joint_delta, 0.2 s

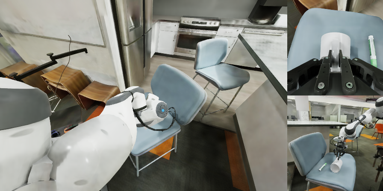R joints -55 74 50 -111 -20 149 -99, 567 113 115, -3 68 -74, 100 3 -1, 16. Camera 391 -325 726, 30 63 -71, 90 -44 -1

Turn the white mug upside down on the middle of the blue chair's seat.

R496493501494499502500484
